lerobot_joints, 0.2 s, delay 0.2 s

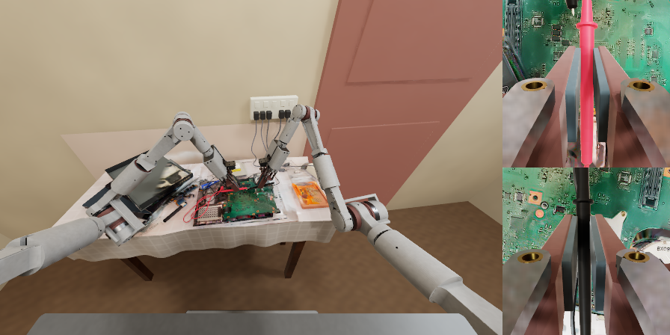R joints 162 -101 -95 -51 28 122 -79, 616 -38 72, -11 36 -93, 96 28 0, 7. L joints -140 -86 138 -102 -54 103 10, 580 63 89, 8 -40 -91, -99 -17 -1, 7. Torso joints 355. Base. Head 0 39. Camera 110 0 579, 77 0 -64, 0 -100 0
{"right_j1.pos": 162.1, "right_j2.pos": -101.3, "right_j3.pos": -95.1, "right_j4.pos": -50.7, "right_j5.pos": 28.1, "right_j6.pos": 121.6, "right_j7.pos": -79.0, "right_grip.pos": 9, "left_j1.pos": -140.2, "left_j2.pos": -85.6, "left_j3.pos": 138.4, "left_j4.pos": -101.8, "left_j5.pos": -53.6, "left_j6.pos": 102.9, "left_j7.pos": 10.4, "left_grip.pos": 9, "t1.pos": 355.2, "forward.pos": 0.0, "left.pos": 0.0, "turn_left.pos": 0.0, "pan.pos": 0.0, "tilt.pos": 38.9}

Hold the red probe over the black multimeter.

{"right_j1.pos": 162.8, "right_j2.pos": -101.4, "right_j3.pos": -95.0, "right_j4.pos": -50.1, "right_j5.pos": 28.1, "right_j6.pos": 121.6, "right_j7.pos": -78.9, "right_grip.pos": 0, "left_j1.pos": -141.5, "left_j2.pos": -85.0, "left_j3.pos": 137.1, "left_j4.pos": -99.9, "left_j5.pos": -54.7, "left_j6.pos": 103.1, "left_j7.pos": 12.4, "left_grip.pos": 0, "t1.pos": 355.2, "forward.pos": -0.2, "left.pos": 0.0, "turn_left.pos": 0.0, "pan.pos": 0.0, "tilt.pos": 38.9}
